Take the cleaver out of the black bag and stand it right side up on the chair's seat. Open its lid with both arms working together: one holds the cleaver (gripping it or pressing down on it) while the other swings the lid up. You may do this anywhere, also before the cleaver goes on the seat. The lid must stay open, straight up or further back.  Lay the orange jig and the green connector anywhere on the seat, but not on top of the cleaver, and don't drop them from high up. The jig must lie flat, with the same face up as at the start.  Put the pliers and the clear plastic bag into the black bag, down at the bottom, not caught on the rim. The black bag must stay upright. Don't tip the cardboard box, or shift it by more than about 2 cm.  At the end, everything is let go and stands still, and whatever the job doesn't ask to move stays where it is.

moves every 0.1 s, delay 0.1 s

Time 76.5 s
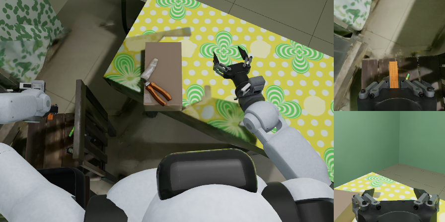C571 R550723390480521596598502520090e617703242 L377788349477595523597523503018e388637297

L493535493500496501490e505533502
L491535492499496501490e505534500
L491534493499496502490
L493535494499497502490
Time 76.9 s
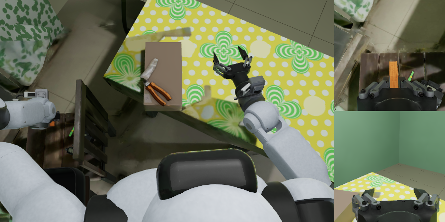C571 R550723390480521596598502520090e617703242 L374802345473594521596525509018e391650298

L494535494500497501490
L493535494500496501490
L495535494500497501490
L498536496500498501490e514540493
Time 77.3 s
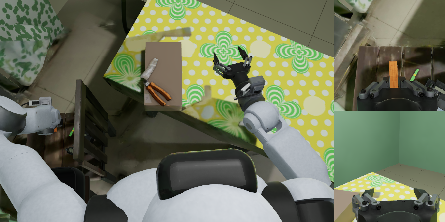C571 R550723390480521596598502520090e617703242 L371816342471594518595527514018e397664299

L498536495499498501490e515541490
L500533496
L501527499500499501490
L501522499
